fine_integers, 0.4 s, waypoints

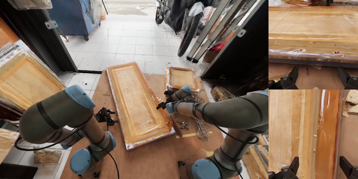R 469 -163 47, -11 56 -82, 39 -74 -55, 87. L 366 230 24, 37 -72 -58, -89 -46 0, 87. Camera -60 40 954, 63 4 -77, 7 -100 0
46939,-16327,4743,-24737,-5499,-250,8713,36598,23015,2357,20825,-12680,10631,8714

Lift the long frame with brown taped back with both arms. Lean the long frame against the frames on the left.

46824,-16083,4399,-24754,-5430,-181,8760,36663,22643,2001,20793,-12669,10589,8717
